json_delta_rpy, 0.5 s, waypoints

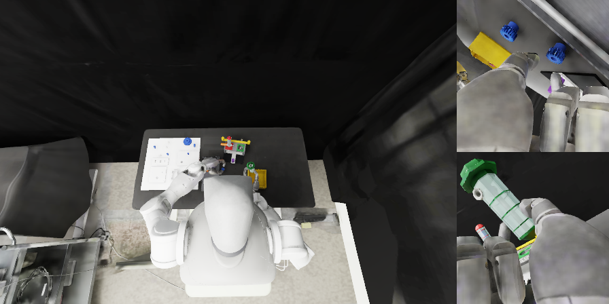R 367 -141 177, 76 -20 62, -39 -90 18, 27, tips -40 -78 197, -39 -113 197, -19 -77 100, 0 -79 94, 19 -84 81. L 420 39 39, -14 -56 -82, 97 -23 0, 29, tips -43 80 196, -41 115 197, -17 76 101, 2 78 95, 22 81 85. Camera 48 -4 1268, 37 0 -93, -1 -100 -1

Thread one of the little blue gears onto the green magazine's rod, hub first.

{"right": {"position": {"x": -0.1, "y": 0.8, "z": 0.2}, "rotation": {"roll": -0.1, "pitch": 0.1, "yaw": 0.0}, "grip": 0.00, "index": {"index_x": 0.1, "index_y": 0.1, "index_z": 0.0}, "ring": {"ring_x": 0.0, "ring_y": 0.1, "ring_z": 0.1}}, "left": {"position": {"x": 2.0, "y": 0.0, "z": -18.0}, "rotation": {"roll": 0.0, "pitch": -0.1, "yaw": 0.0}, "grip": 0.38, "thumb": {"thumb_x": -1.1, "thumb_y": -2.0, "thumb_z": 0.8}, "index": {"index_x": -1.0, "index_y": 2.5, "index_z": 0.8}}}
